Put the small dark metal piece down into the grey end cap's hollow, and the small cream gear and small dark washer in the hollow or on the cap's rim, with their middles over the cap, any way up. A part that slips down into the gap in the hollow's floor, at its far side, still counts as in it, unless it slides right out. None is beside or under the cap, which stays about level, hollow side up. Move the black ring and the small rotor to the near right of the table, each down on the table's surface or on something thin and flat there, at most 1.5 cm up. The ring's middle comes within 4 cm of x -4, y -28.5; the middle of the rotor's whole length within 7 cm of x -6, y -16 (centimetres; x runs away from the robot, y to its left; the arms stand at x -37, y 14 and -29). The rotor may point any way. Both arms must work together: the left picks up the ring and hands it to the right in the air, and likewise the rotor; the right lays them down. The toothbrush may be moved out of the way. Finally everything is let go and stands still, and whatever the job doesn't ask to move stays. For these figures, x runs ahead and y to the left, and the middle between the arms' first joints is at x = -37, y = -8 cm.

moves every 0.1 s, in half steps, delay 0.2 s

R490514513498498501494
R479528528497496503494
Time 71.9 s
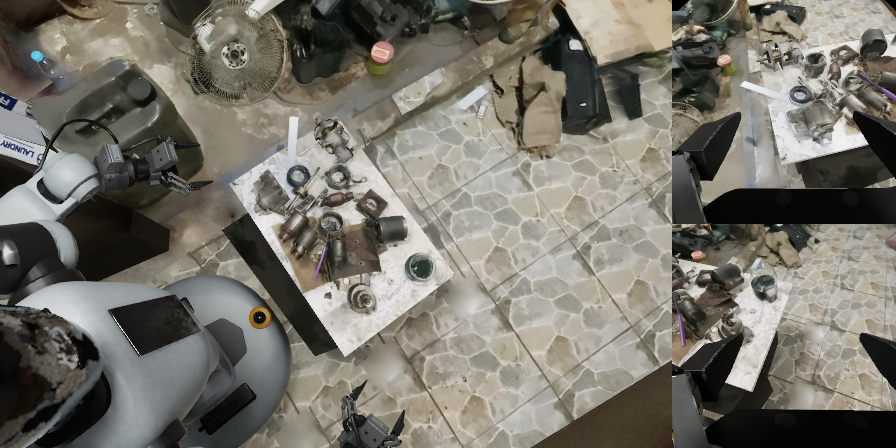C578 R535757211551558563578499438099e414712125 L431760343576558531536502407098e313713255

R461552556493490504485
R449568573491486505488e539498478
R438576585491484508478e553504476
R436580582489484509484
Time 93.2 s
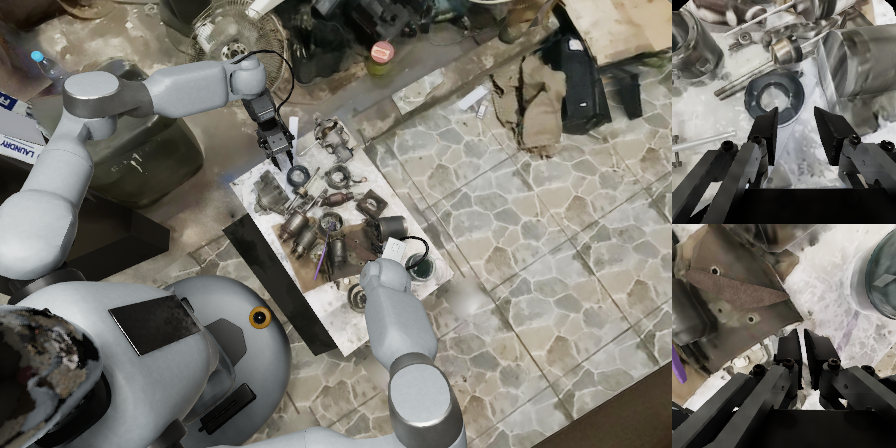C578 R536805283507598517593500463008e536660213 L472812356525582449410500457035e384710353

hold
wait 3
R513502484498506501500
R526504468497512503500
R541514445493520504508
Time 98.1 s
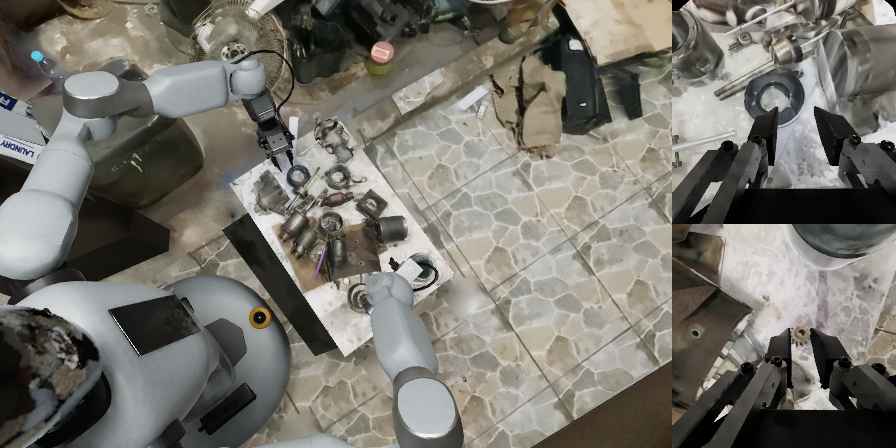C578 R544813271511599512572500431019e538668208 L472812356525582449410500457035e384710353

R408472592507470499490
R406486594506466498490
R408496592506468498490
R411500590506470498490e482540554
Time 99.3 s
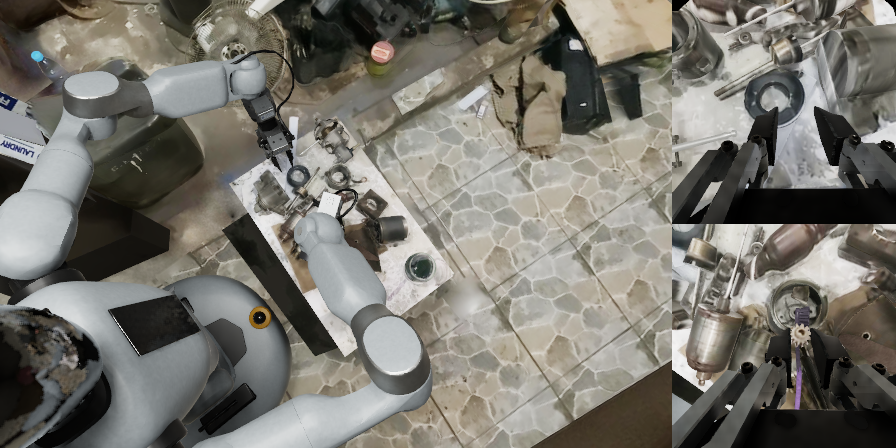C578 R504805312507597525595501470019e530676230 L472812356525582449410500457035e384710353

R506500501
R504500499
R504500499
hold
hold
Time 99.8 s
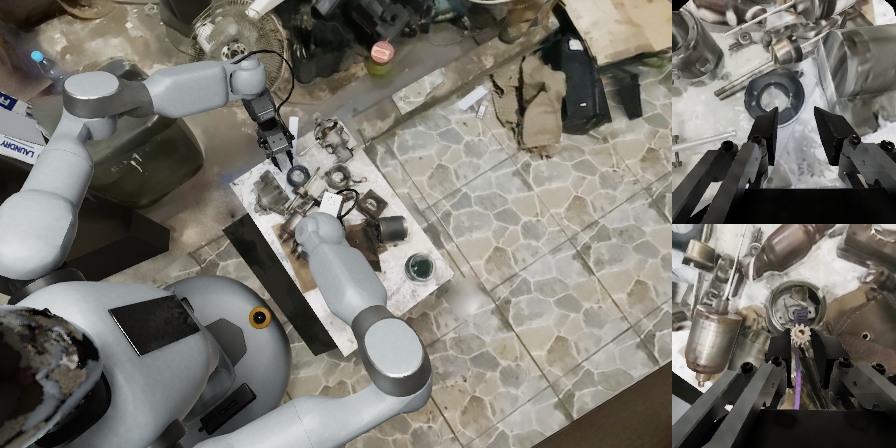C578 R504805312507597525595501470019e530677230 L472812356525582449410500457035e384710353

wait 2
R506502516
R513506534
R514512551
R518516556
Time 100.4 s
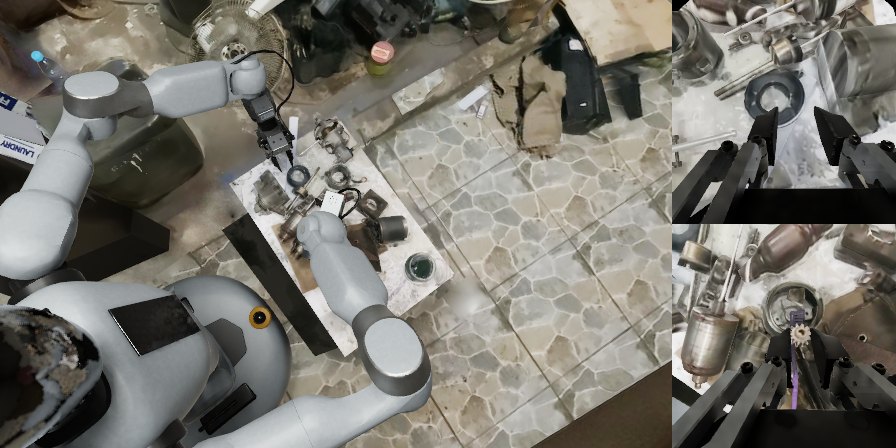C578 R506806314507597524595500470019e530678230 L472812356525582449410500457035e384710353

R511530532e485542513
R505542509e492550499
R492548491
R494538492
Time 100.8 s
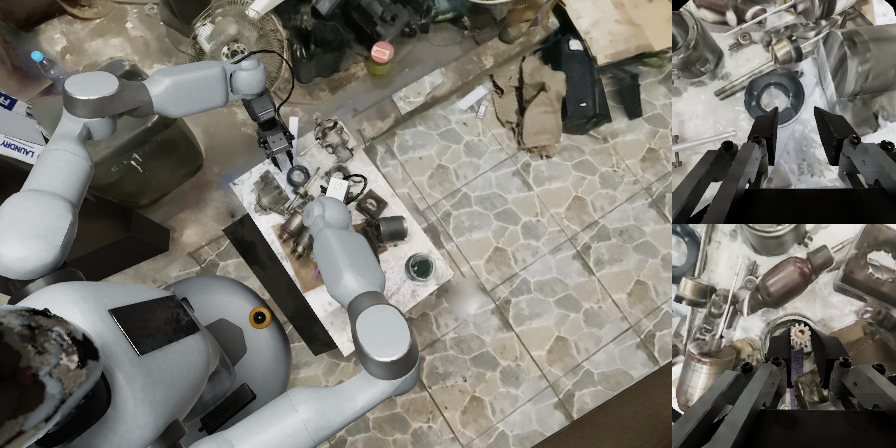C578 R508810322508596525596500470019e527682235 L472812356525582449410500457035e384710353

R496528495
R495524494
R495514497
R496508501e499516493
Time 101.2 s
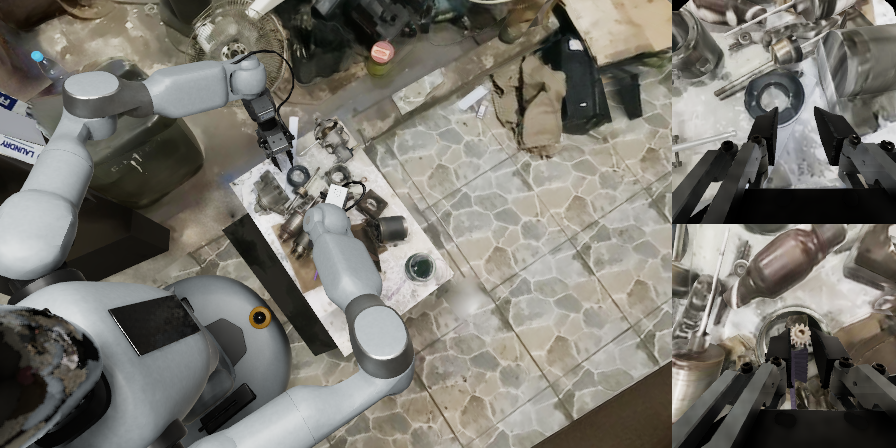C578 R508817320507597525595500470019e526688234 L472812356525582449410500457035e384710353

R495502504500500500514e499514493
R496502501500500500505
hold
hold
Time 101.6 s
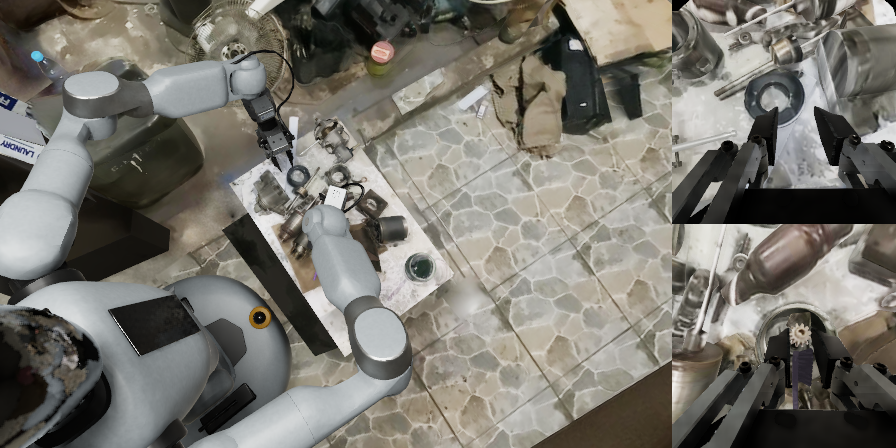C578 R507818320508597525595500470023e526690233 L472812356525582449410500457035e384710353

hold
hold
R499480506 L504516489
R501460510 L506530479
R504434515 L508544470
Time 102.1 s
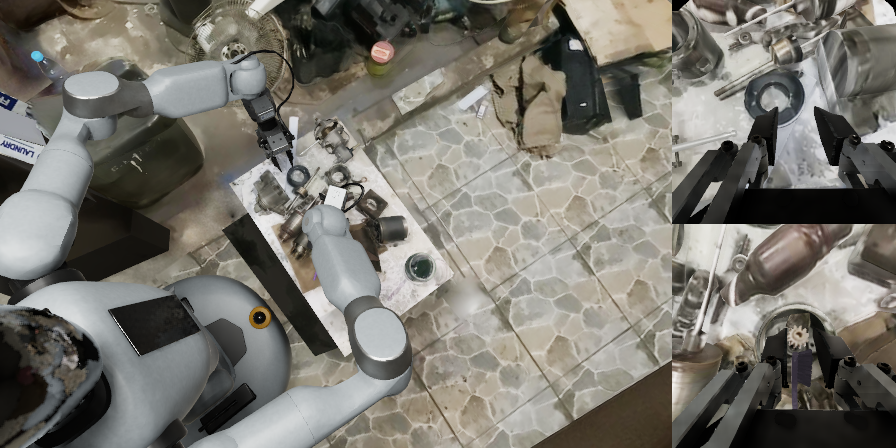C578 R507818320508597524595500470024e526690233 L472812356525582449410500456035e384711353

R506424516 L508546472
R505426491508486501500 L506536479
R502434465515472503500 L504526486
R502454431521462503500 L501514494
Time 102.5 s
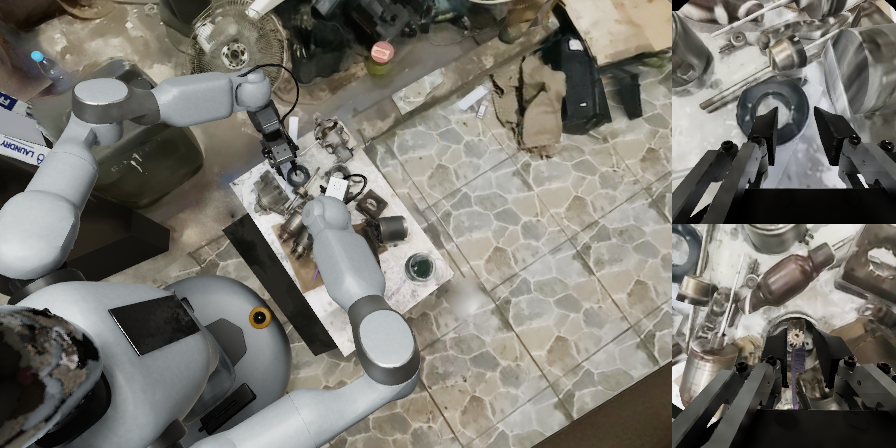C578 R508806322507596526596501472024e529683230 L474819351525582449410500457035e386714351

R494464424525454505500 L499506496
R494472411524452506505 L497504500500500500473
R496470414524452506505 L497504500500500500473
R499468415525452505506 L497504500500502500481
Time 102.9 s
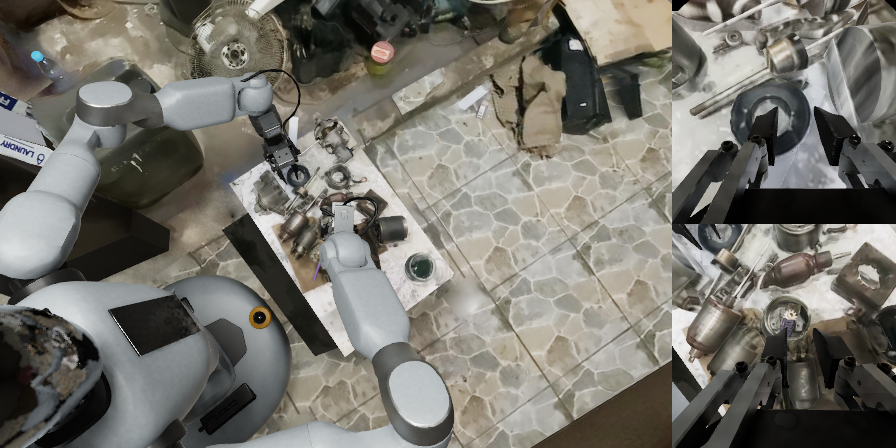C578 R509796311495590542600505501025e537673211 L475821350525582449410500456031e387715351

R504468414527452504500 L497502500500502500489
R504470411527452504500 L497502500500500500489
R507470411527452504500 L497502500500500500489
R510476427521460503500e493504423
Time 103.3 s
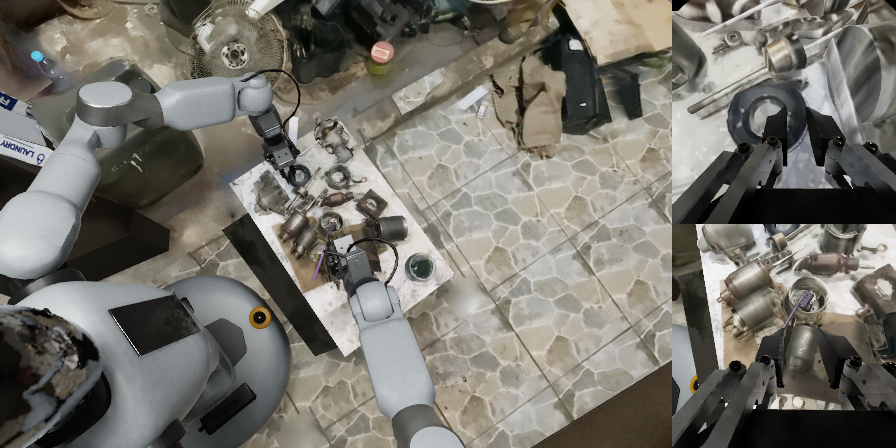C578 R508789295474580554593505538030e540667190 L475821350525582448410501457019e387715351

R518482443517470502500e493510438
R511488475510486502500
R508498494
hold
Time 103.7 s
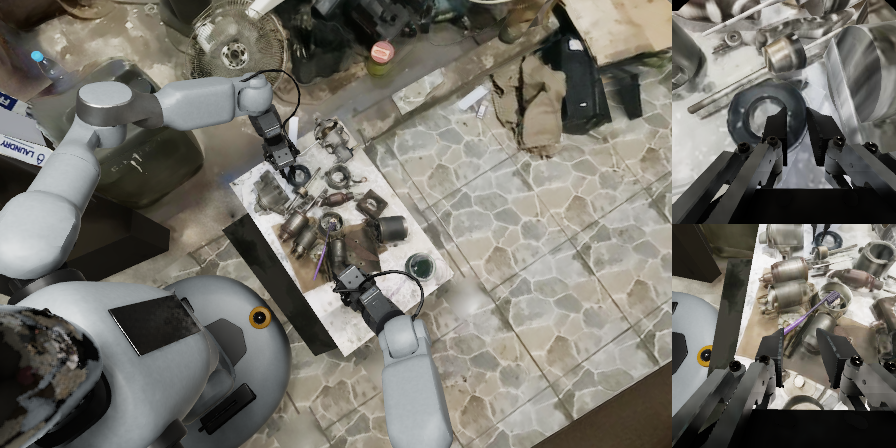C578 R509784281457571556579500561030e539666176 L475821350525582448410501457019e387715351

hold
L493484504
L488468507
L498434504
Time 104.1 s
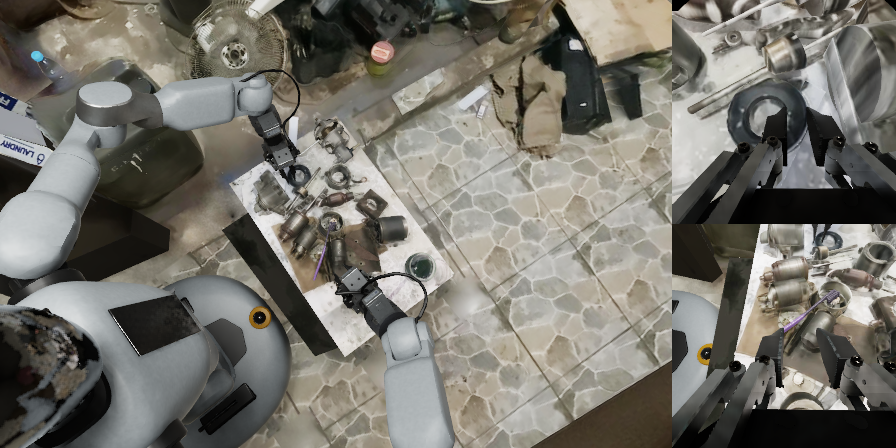C578 R509784281456571556579500562030e539666176 L474821350525582448410500457019e386714351

L516406497
L533402455499498496490
L539412416500494497490
L544440375499496496490
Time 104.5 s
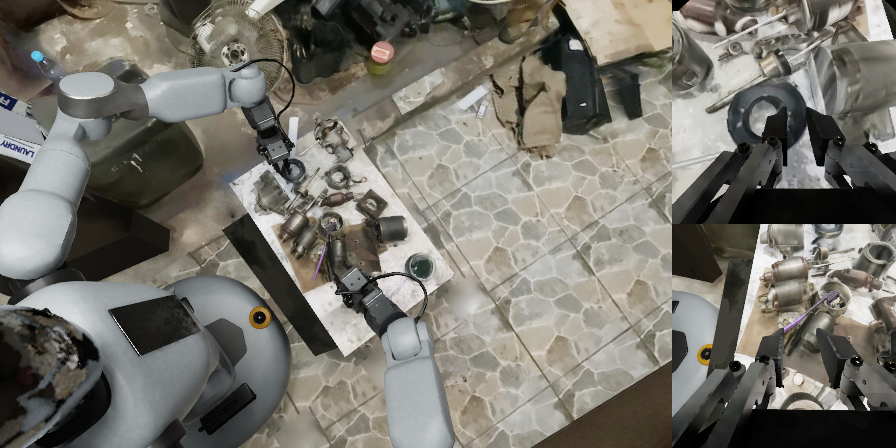C578 R509784281456571556579500562030e539666176 L472810350524583449411499455019e380710353

L544462359498496494490
L538478352497494497490
L537478357497492497490e493534482
L537478357497492497490e502544477
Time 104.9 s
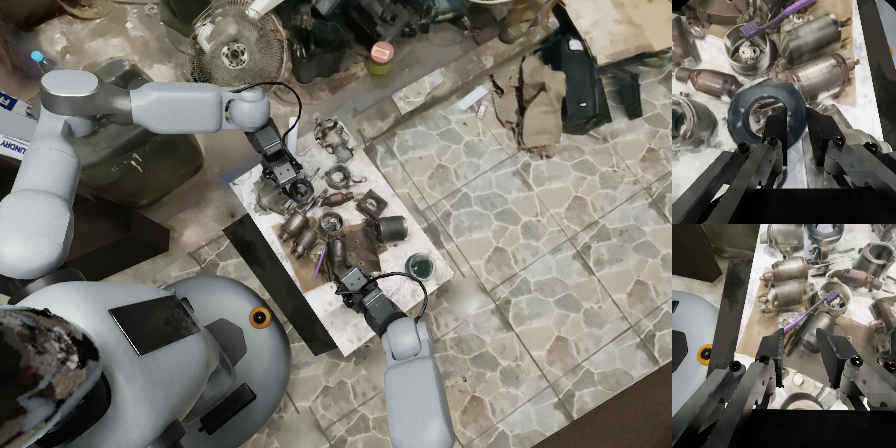C578 R509784281456571556579500562030e539666176 L479801329528583452414500449019e375708353

L539478356497492497490
L540476360499492496490
L538478364499492496490
L527482392
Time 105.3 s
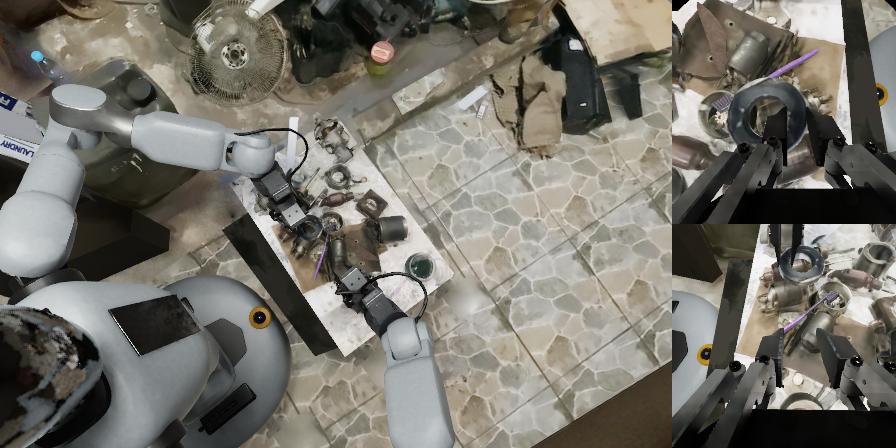C578 R509784281456571556579500562030e539666176 L486799302532583454418500442019e375715349

L520484418499498498490
L515488464
L507490484
L506494501
